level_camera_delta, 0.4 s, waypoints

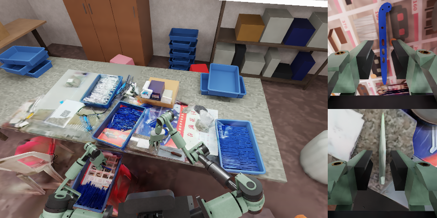R -97 1132 624, -17 98 8, 95 14 26, 23. L -531 1313 529, 0 100 -1, 39 1 92, 23. Camera 1181, -2 76 66, 100 3 0

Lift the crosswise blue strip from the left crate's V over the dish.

R547464521496542513501 L505356515502501502501
